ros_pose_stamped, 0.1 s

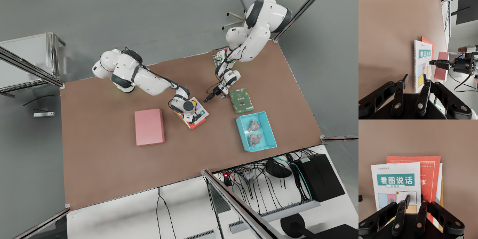R 447 4 36, -5 13 -99, 40 -91 -14, 34. L 357 180 59, 31 -77 -55, 23 -50 84, 46. Camera 696 -162 1167, -20 5 -98, 24 97 0
right_pose: {position: {x: 0.4469, y: 0.0043, z: 0.0360}, orientation: {x: -0.976, y: -0.204, z: 0.011, w: 0.070}}
right_gripper: {position: 0.0340}
left_pose: {position: {x: 0.3565, y: 0.1801, z: 0.0590}, orientation: {x: 0.862, y: 0.177, z: 0.085, w: 0.467}}
left_gripper: {position: 0.0458}

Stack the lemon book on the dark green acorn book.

right_pose: {position: {x: 0.4440, y: 0.0042, z: 0.0374}, orientation: {x: -0.977, y: -0.203, z: 0.016, w: 0.067}}
right_gripper: {position: 0.0342}
left_pose: {position: {x: 0.3740, y: 0.1640, z: 0.0387}, orientation: {x: 0.861, y: 0.178, z: 0.098, w: 0.466}}
left_gripper: {position: 0.0455}
